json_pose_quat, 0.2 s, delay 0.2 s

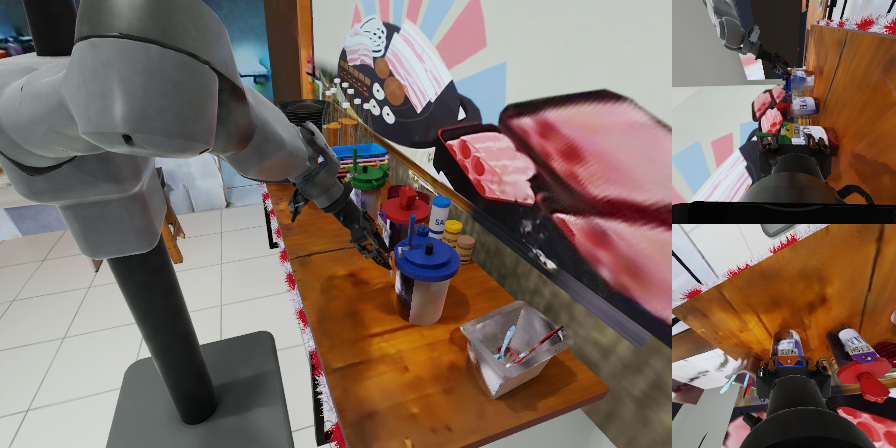R 539 -254 143, 58 -20 -79, 34 94 1, 59. L 528 174 139, 63 -77 1, 1 -1 -100, 58. Camera 266 -771 590, 25 81 -53, 96 -29 -1
{"right": {"position": [0.539, -0.254, 0.143], "rotation": [0.323, 0.166, 0.930, -0.052], "gripper": 0.059}, "left": {"position": [0.528, 0.174, 0.139], "rotation": [0.239, -0.236, 0.663, -0.669], "gripper": 0.058}}

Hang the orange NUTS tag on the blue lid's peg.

{"right": {"position": [0.526, -0.250, 0.160], "rotation": [0.322, 0.167, 0.930, -0.051], "gripper": 0.060}, "left": {"position": [0.517, 0.197, 0.149], "rotation": [0.225, -0.274, 0.650, -0.672], "gripper": 0.063}}
